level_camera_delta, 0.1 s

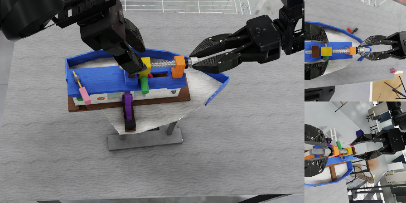R 141 571 350, -92 32 -21, -14 23 96, 23. L 26 546 335, 50 87 5, 11 0 -99, 36. Camera 867, 8 91 40, 100 -8 0

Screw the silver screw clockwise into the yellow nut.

R498502500479500497494 L500500500500500500501
